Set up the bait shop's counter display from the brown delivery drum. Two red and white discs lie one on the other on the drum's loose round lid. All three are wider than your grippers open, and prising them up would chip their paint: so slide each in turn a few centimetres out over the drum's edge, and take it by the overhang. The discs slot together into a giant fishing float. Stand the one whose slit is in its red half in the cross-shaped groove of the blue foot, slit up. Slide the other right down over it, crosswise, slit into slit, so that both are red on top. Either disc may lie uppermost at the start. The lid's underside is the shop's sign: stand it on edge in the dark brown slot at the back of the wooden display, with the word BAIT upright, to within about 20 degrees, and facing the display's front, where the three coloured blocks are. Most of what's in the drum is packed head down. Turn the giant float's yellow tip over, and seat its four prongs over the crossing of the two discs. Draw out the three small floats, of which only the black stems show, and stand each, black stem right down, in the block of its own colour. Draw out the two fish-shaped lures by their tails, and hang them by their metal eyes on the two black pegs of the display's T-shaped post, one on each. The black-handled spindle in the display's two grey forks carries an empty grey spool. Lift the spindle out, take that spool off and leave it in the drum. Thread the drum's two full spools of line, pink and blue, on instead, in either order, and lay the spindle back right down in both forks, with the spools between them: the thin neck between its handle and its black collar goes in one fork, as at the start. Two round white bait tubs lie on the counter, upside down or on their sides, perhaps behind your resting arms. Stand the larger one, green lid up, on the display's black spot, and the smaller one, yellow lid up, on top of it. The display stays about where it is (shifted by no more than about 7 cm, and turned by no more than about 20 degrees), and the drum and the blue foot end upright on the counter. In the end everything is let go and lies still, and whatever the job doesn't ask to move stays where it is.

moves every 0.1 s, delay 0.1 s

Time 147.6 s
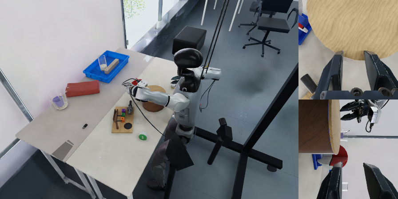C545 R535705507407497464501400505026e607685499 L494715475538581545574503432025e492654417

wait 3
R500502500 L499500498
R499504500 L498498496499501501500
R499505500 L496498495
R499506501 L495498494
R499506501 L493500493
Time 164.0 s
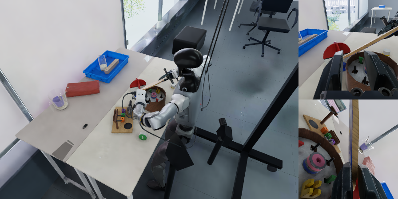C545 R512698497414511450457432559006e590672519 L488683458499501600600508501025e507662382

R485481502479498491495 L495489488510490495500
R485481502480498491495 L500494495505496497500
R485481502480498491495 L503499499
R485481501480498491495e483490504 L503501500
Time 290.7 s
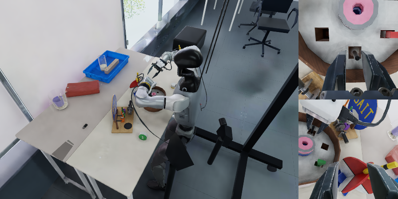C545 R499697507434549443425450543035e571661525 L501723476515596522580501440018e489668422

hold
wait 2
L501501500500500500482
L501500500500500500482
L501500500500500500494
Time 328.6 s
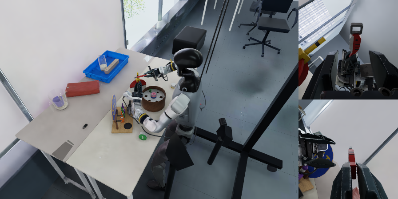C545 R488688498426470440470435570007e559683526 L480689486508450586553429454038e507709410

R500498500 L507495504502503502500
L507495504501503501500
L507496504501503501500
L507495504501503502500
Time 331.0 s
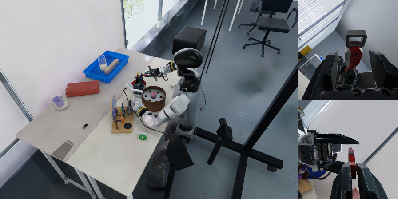C545 R488688498426469440470435570007e559683526 L482682495514448585553432450038e505708419

L505497503
L505497503
L505497503
L505497503
L505496503
L505496503501502501461
L505497503501502501461
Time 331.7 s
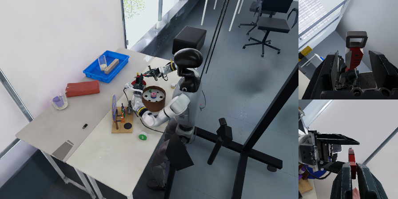C545 R488688498426469440470435570007e559683526 L482682496514449585553432450021e505708419

L505498503501502501476
L505496502501502501483
L505496502501502501483
L506496502501502501483
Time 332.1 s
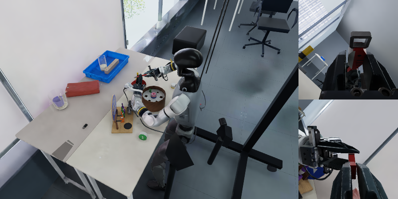C545 R488688498426469440470435570007e559683526 L482682496514449585553431451018e505708419

L506496502
L506496502
L506496502
L506496502
L506496502
L506496502
L505496501
L505496501
L504497500
L504497500
R500500500500500500514 L504497500
R500500500500500500512 L504497501
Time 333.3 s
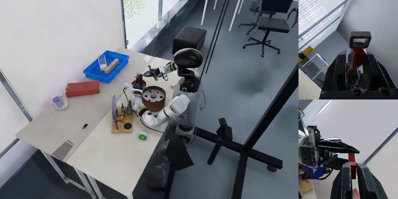C545 R488688498426469441471435570013e559683526 L483681496515449585553432449018e505707419

R500500500500500500509 L504498501
hold
hold
hold
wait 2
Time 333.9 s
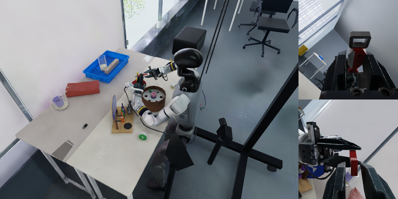C545 R488688498426469441471435570017e559683526 L484681496516448584553433448017e505707419

R502501501
R503502503
R505503505
R506504505
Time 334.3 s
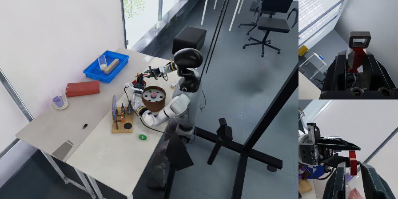C545 R489688499426469440471435570017e559683526 L484681496516448584553433448017e504707419

R507504506 L495494496495501506490
R508504507 L490488492490502512490
R510505509 L487484489486504516490
R511505509 L487482488486504515490
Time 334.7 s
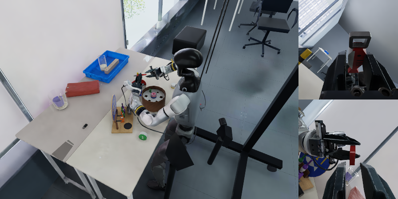C545 R491689501426469440471435571017e560684526 L482678494524460588561435454017e499701417

R511505509 L486483488486504515490
R510505509 L486482487487505515490
R510505510 L488483488488506517490
R511505510 L489485487489506517490
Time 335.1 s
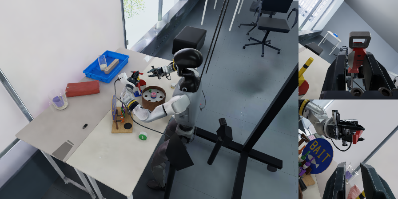C545 R495690504426469440471435570017e561684526 L478670491537480591570442459017e492688415

R507505507 L490485488491506517490
R504504504 L490484488492507518490
R501503502e506505499 L491482488495507519490
R501503500e506506499 L490483488497506519490
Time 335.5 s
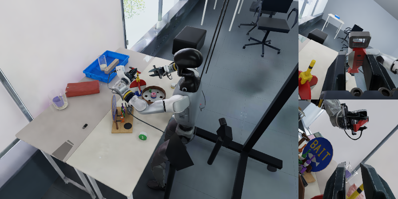C545 R497692506426469440470435570017e562685526 L477662487551499586578459454017e489673419

L491484489503505519490
R499498501 L493484489507504519490
L491489486511497516490
L490493484514492513490
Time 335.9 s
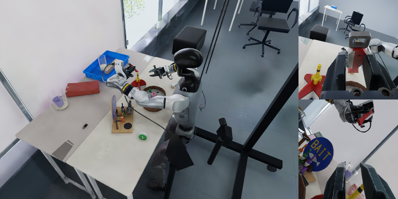C545 R497691506426469440471435570017e563686526 L475659483552504586584479450017e489670418

L490499481514486508490
R500502500 L492501480513483504490
R500502500 L493504478509480501490
R500502500e505505498 L495503478507479500490
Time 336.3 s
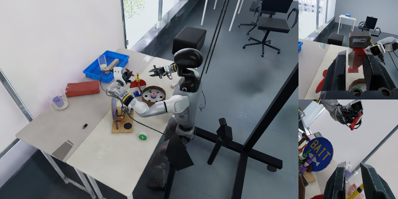C545 R497691506426469440470435570017e563686525 L470665476531498595594485469018e492678405

R500502500e505506498 L495505477504479499490
L495506477503479499490
R499497500 L494508477501478499490
L494508476500478499490
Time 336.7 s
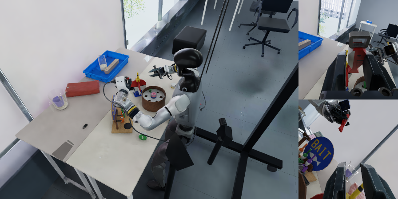C545 R496691506426469440471435570017e564687525 L468673468505499600598480495018e499684391

L494508476499478499490
L493509476498478499490
L493510476497478499490
L493510476496477499490
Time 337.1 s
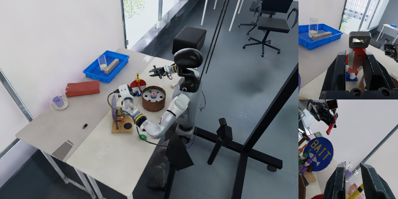C545 R496691506426469440471435570017e564688525 L466682460480507598595476521018e509685381

L493510476496478499490e525499481
Re504506498 L494510477495478500490e524499484
Re505506498 L493510477494478500490
R499498501 L493511477492478501490
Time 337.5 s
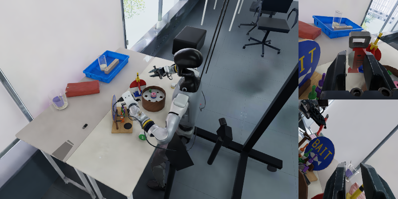C545 R497692505426470440470436570017e565688525 L465689453459515590586474544018e516684376

R499496501 L493512476493478500490
L493514476492478500490
L494515477492478500490
L494516477491478501490
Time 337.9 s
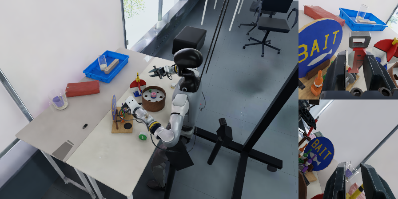C545 R497692506426469440470435570017e565689524 L464696445439526575571476566018e523684373

L495518477490478500490
L496519477489478499490
Re504505498 L498521478489479498490
Re504506498 L499523478489479498490
